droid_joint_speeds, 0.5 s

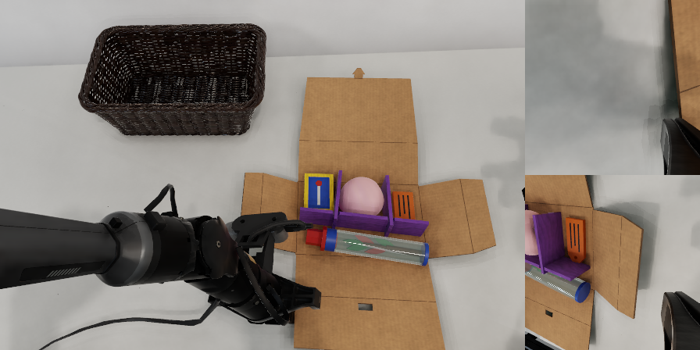R joints -25 103 -55 29 62 -41, 277 -329 86, 2 48 -88, -5 -88 -48, 0. L joints -52 104 -40 -51 20 5, 144 6 25, -8 -42 -90, -15 -89 43, 0. Camera 6 11 625, 50 4 -86, -1 -100 -5

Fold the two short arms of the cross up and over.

[0.00, 0.00, 0.00, 0.00, 0.00, 0.00, 1.00, 0.01, -0.02, -0.07, 0.16, 0.07, -0.17, 1.00]
